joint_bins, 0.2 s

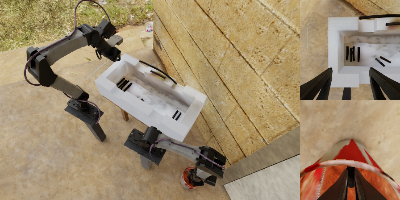R joints -83 180 83 14 -3 -27, 54 -549 103, 7 -11 -99, -82 -57 0, 10. L joints -12 71 68 -61 -3 -6, 280 158 669, 42 -4 -91, -10 -100 0, 60. Camera -252 -374 1401, 45 26 -85, 50 -87 0

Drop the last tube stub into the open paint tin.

128 130 129 128 128 128 22 128 128 128 128 128 128 171
